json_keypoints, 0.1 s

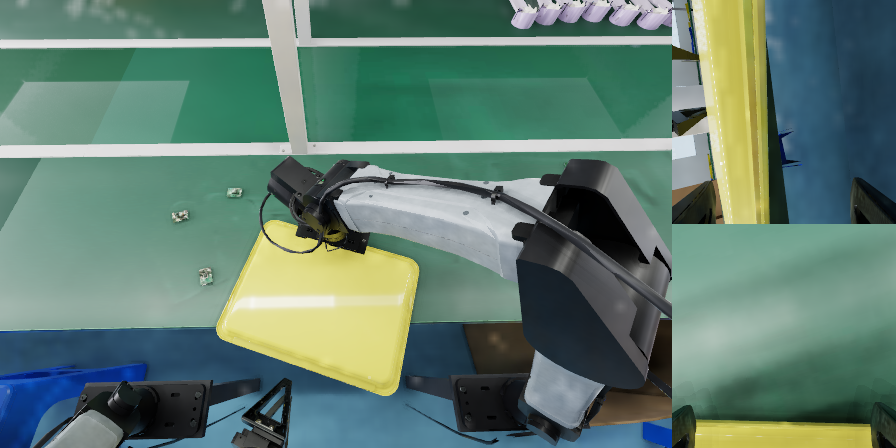R 304 -12 23, 31 -6 -95, -29 -96 -3, 85. L 14 76 11, 85 -37 -37, -36 10 -93, 68. Camera 57 -5 552, 45 -1 -89, -2 -100 1
{"right": {"points": [267.0, -5.3, 137.2, 318.8, 38.1, 25.0, 288.9, -62.3, 21.4]}, "left": {"points": [-87.6, 120.6, 55.5, -1.6, 80.5, -30.0, 30.3, 71.6, 51.4]}}

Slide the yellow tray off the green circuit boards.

{"right": {"points": [261.8, -10.3, 130.2, 294.3, 33.5, 11.1, 264.2, -67.3, 12.3]}, "left": {"points": [-85.4, 123.7, 56.2, 4.2, 83.1, -25.2, 31.4, 71.9, 57.2]}}
